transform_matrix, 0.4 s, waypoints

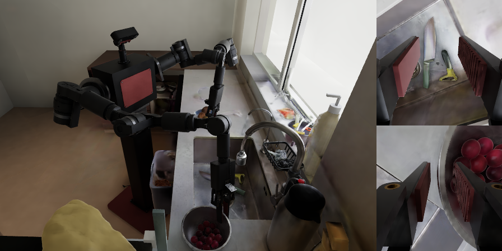R 749 -330 56, 26 -35 -90, -36 -90 25, 24. L 444 111 122, -5 -10 -99, -8 99 -10, 42. Camera 929 -826 824, -46 68 -57, 83 56 0
right matrix: 0.898 -0.356 0.259 0.749 -0.257 -0.902 -0.348 -0.330 0.357 0.246 -0.901 0.056; gripper: 0.024
left matrix: -0.995 -0.085 -0.049 0.444 -0.079 0.992 -0.102 0.111 0.058 -0.097 -0.994 0.122; gripper: 0.042

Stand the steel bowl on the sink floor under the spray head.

right matrix: 0.898 -0.356 0.258 0.749 -0.258 -0.901 -0.348 -0.331 0.357 0.246 -0.901 0.056; gripper: 0.000
left gripper: 0.044
